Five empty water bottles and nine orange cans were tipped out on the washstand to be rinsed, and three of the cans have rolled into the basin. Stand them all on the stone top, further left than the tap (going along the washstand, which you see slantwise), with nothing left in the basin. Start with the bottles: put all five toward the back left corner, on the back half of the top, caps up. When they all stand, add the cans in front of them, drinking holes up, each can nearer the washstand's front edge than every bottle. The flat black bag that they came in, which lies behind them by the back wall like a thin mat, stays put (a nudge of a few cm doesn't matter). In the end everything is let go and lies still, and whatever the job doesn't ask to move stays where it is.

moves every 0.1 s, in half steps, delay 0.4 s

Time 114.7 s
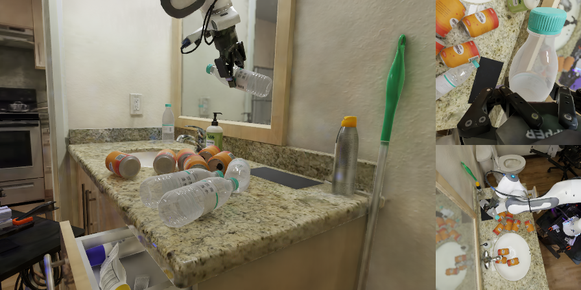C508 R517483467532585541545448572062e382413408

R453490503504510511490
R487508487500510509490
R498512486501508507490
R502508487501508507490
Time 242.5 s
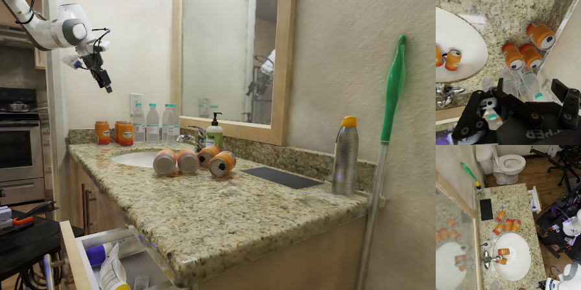C508 R382491551516587547438472573080e341400414

R736584364512616573500e601534526
R683562395511586555500e582528519
R686564379517590555500e591532510
R683564364525602562500e600538497
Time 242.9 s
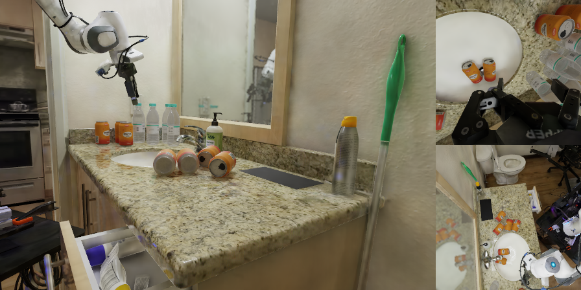C508 R418502536513592538485464592080e350402419

R701566328534616571500e613544481
R655548370528586552500e589536482
R654544358531586549500e591540470
R646538356537590550500e590542460
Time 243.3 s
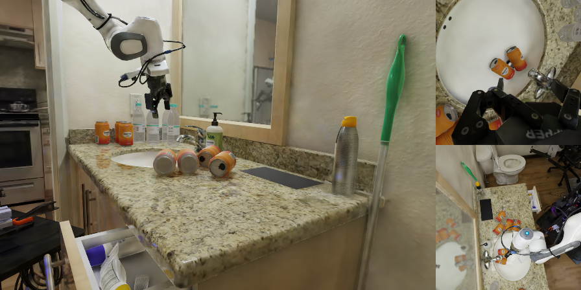C508 R446512516506593537534463586080e361406421

R652536335545598552500e592546446
R654534313547596548500e591550431
R641530318546588541500e581548429
R618520346544576533500e566544435
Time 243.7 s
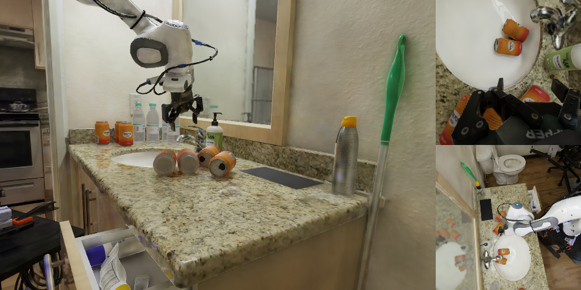C508 R474523487501587549584472547080e375411416

R592510388537560525500e551536447
R565502437528540516500e535528466
R542496479518524509500e522518482
R527492505513514506500
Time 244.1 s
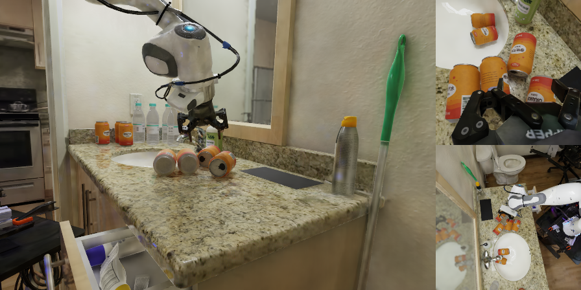C508 R494529456510577563599489498080e386416407

R518492513510508503500
R516492513508506502500
R516492508508506502500
R514494507508506502500
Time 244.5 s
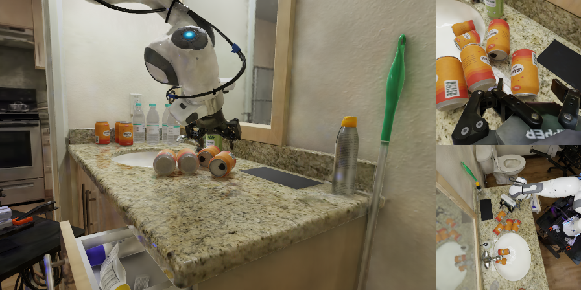C508 R502531443517571569598498478080e391420401

R513496505506506501500
R508498502
R504500500
R501498498
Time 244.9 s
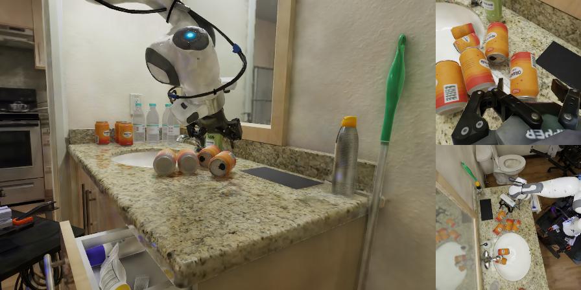C508 R503530444517570570597499477080e392420401

hold
hold
hold
hold
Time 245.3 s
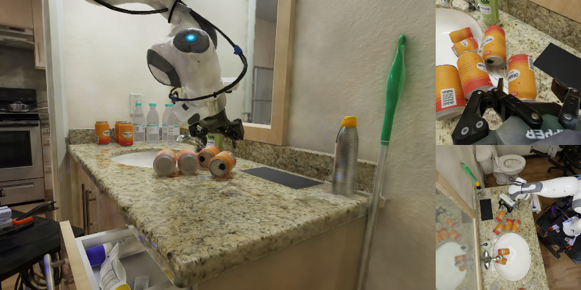C508 R504530445519568571597500475080e392421401

R499526502
R498552504500498500500
R501578512
R504594518
R511586519497496496500
R516572517496498494500
R519550512495498493500
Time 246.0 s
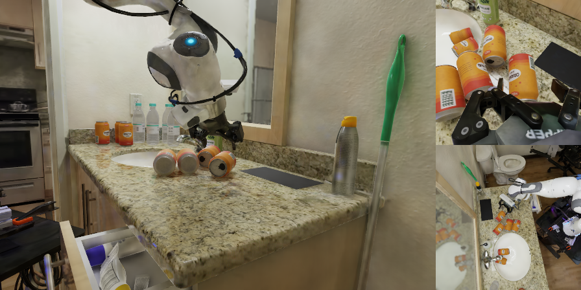C508 R504532445518568571597502474080e394422401

R517532506495498493500
R514518503495498493500
R512512499495498493500
R510510498495498493500
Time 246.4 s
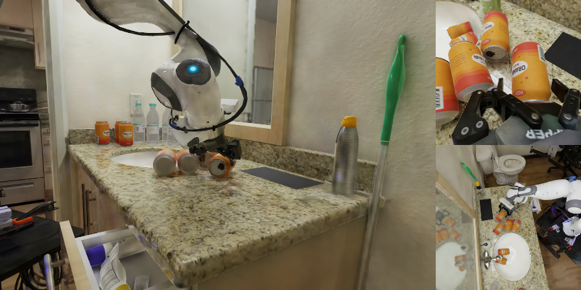C508 R503544449516567572597504475080e398427402

R508510497495498493500
R505512498495498493460
R505512498495498493460
R504512500496500494460
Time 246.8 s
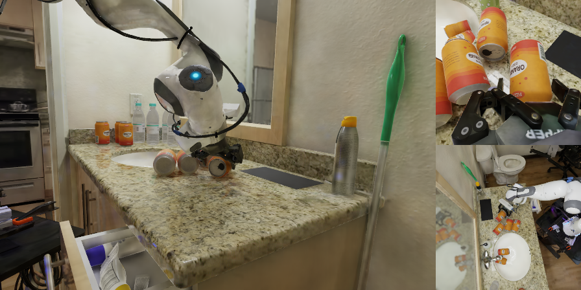C508 R504546449516567572597504475080e400429402

R502508501497500496460
R500506500498500499460
R498506499498500499460
R496506498500500500460
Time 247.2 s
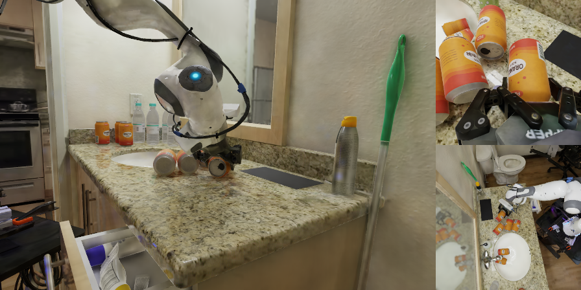C508 R505547449517568571597501475067e400430402

R496506498
R496488498
R496472498
R485436495496494500490
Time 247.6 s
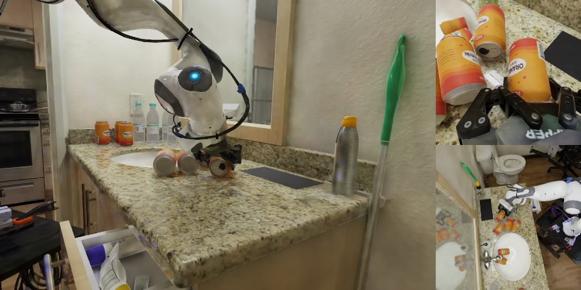C508 R505547450518568571597500476065e400430403

R473402491493490496490
R448378483484478492490
R418366477480470490490
R391368472478466491490
R403402476484474496490
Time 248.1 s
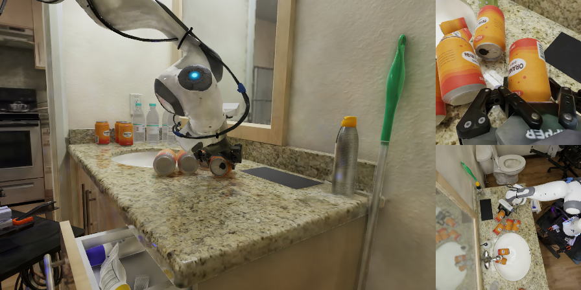C508 R506545449519568571597498476065e399428403

R395408474483472494490
R390410469479468492490
R380404467476462490490
R382396467477462488490
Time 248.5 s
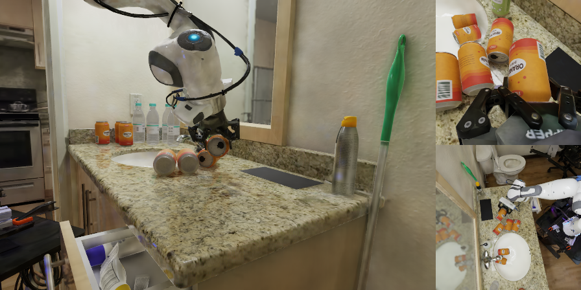C508 R502530448516573566599489490065e391420403

R384396468477464488490
R405424475484474492490
R428452479490484497490
R445478484495492502490
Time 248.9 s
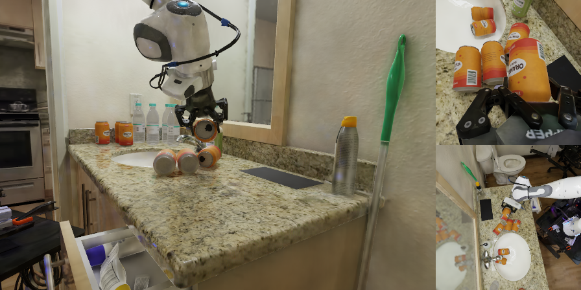C508 R492519445511579560598482506065e380411402

R459492484496494504490
R464494486497496505490
R469490487498496504490
R473486491
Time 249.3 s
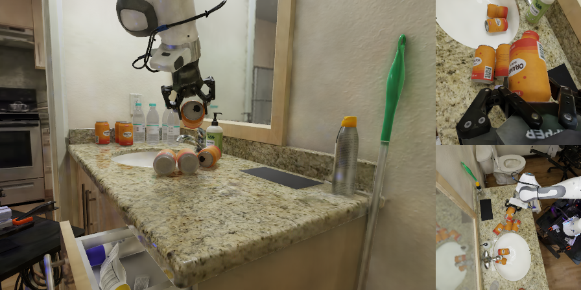C508 R484509443509582556596477518065e369405401

R480486495
R487490498
R494496499
hold
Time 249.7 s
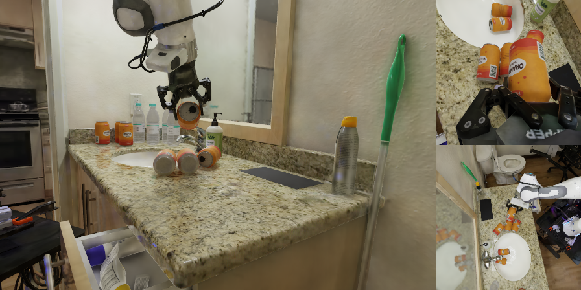C508 R481509442507583555596479520065e367404401

R504504502
R506504501
R506502501
R506502501
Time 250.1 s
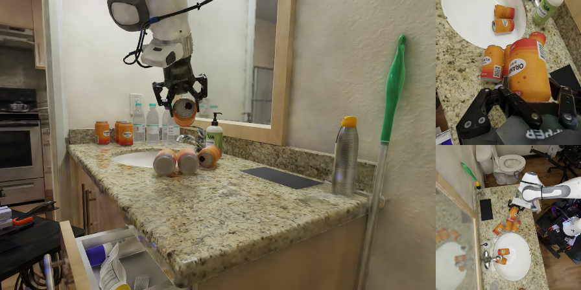C508 R478507441507583555595479520065e365403400

R506502501
R506502501
R506502501
R506502501
R504508509496496498490e507502504
R498520530488484492490e508504511
R487538565478464482490e509504522
R475556608467442468490e509506536
R459568652458418454490e506508550
R439572693455396442490e502508559
R413566731456374431490e494508566
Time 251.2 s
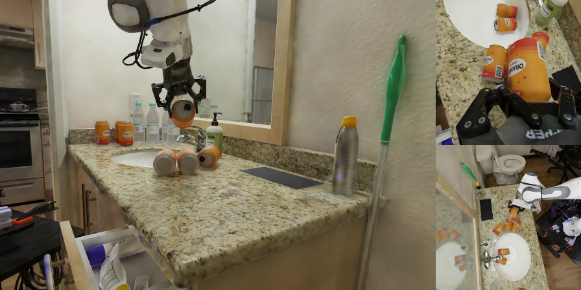C508 R477509442505585553594479525065e365403401

R379554766462356420490e485508571
R405534689476394441490e486504549
R372522704484384438490e479504550
R329510723489364432490e472504551
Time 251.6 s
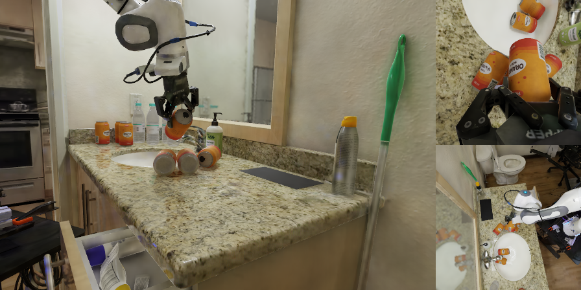C508 R472517461505592538576472559065e366404407

R365502670494392445490e478504536
R295498703502380443490e469504543
R237492710509364437490e464506545
R290492654508394453490e472504533
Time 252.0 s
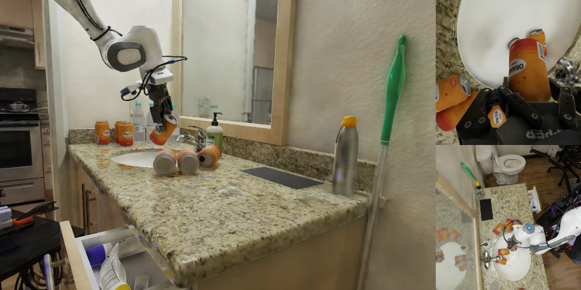C508 R452524503517594530505469595065e364406418

R232490650514388454490e466504537
R203480628520380452490e463504533
R273482587518408464490e473504522
R247482567520408470490e470504523
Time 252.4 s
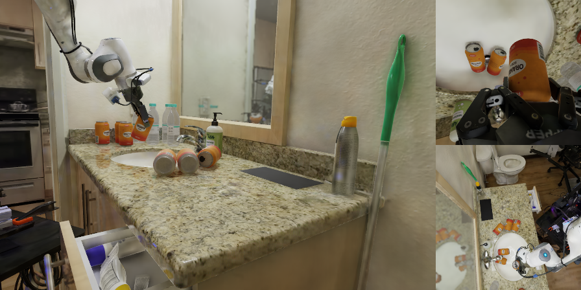C508 R419523536521588543440477577065e359407425

R254478544523410471490e472502520
R264476529524416474490e473504518
R318484511521436481490e478502513
R401488502513462488490e487500507
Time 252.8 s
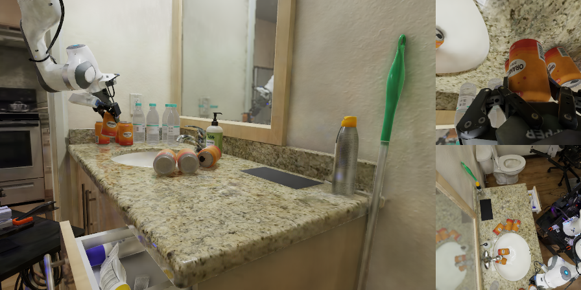C508 R381522554512581557408487537065e354408431

R465490498508482493490
R500490500507492495490
R506490501505496498490
R499490502505496498490
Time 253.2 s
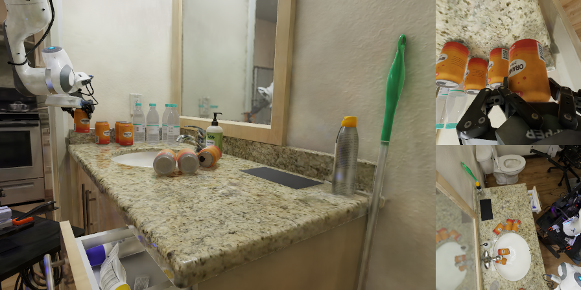C508 R345520561495575566400496497065e349408434

R497490501504498500490
R499492502
R500494500
hold
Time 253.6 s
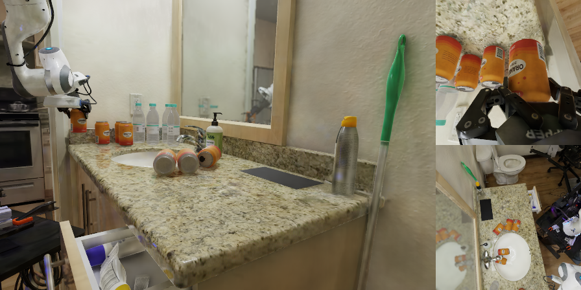C508 R341520560493574566401500490065e349408434

hold
hold
R502500496
R502500496
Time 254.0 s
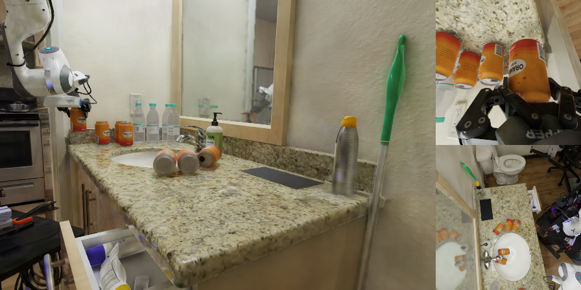C508 R341519561492573568401500489065e349408434

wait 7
R497520519
R495544538
R493562555
R487574570
R488574568
R492570561
R495558546
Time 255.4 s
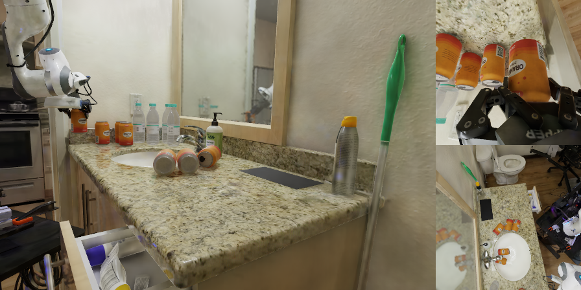C508 R341520561493573568401500489065e349409436

R498548535
R499536529
R498528526
R497520523
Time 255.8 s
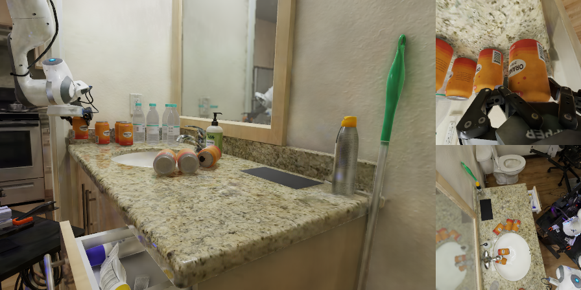C508 R340528566492573567401500489065e348414444

R495516522
R496514521
R496514521
R496514521
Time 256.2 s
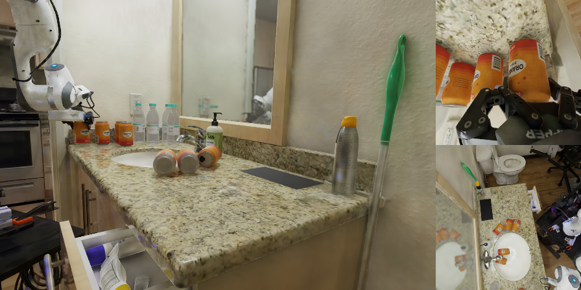C508 R340533568492573568401499489065e348417448

R496514521
R495512518503500499515
R498510513503500499515
R501506507500500500515
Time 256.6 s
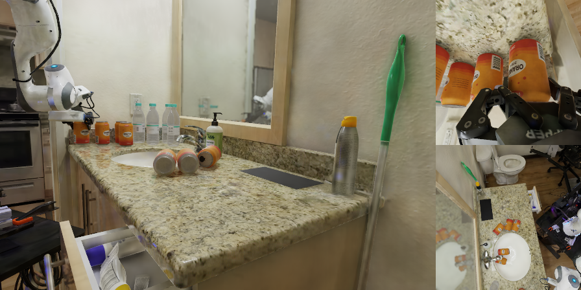C508 R340533568492573568401499489065e348417448

R503502504500500500510
R504480491
R505464478
R506428456497504501500
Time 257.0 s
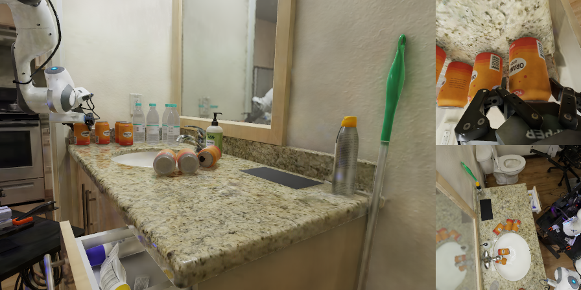C508 R339535570492573568401500489070e347419450

R508396435496508500500
R508372408490518502500
R509360388483528503500
R505396397483524503500
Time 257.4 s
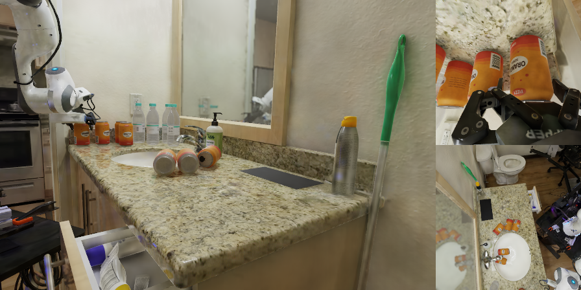C508 R340535571492572569401500489080e347419451

R503406396483524503500
R507418398485526504500
R509448415487522503500
R510470431490516502500
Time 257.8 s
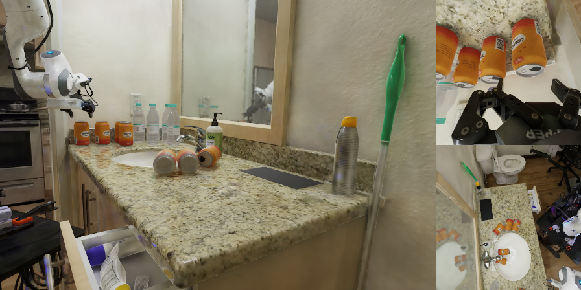C508 R341517567496572569400499495080e345410438

R507492445491510500500
R508506457491508500500
R507510463493506501500
R505508467493506501500
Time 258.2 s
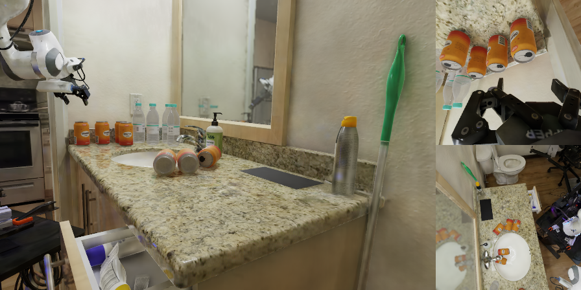C508 R341504559501575567400498504080e340402423

R504502470496504500500
R502496479
R499494488
R500496496
